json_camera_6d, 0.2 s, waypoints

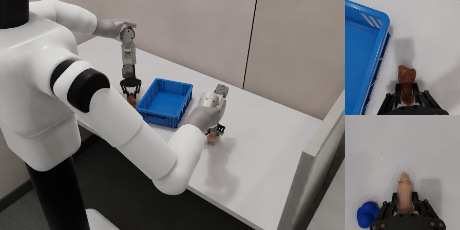R 156 64 1307, 20 35 91, 93 23 -29, 29. L -174 -80 1479, 3 95 31, -100 5 -7, 22. Camera 905, 0 -78 -62
{"right": {"position": [0.156, 0.064, 1.307], "rotation": [0.313, -0.906, 0.284, 0.929, 0.230, -0.289], "gripper": 0.029}, "left": {"position": [-0.174, -0.080, 1.479], "rotation": [0.081, 0.303, -0.949, -0.996, 0.052, -0.069], "gripper": 0.022}}

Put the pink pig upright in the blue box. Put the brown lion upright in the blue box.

{"right": {"position": [0.155, 0.064, 1.307], "rotation": [0.312, -0.906, 0.285, 0.930, 0.230, -0.288], "gripper": 0.000}, "left": {"position": [-0.174, -0.080, 1.479], "rotation": [0.082, 0.302, -0.950, -0.996, 0.052, -0.069], "gripper": 0.000}}
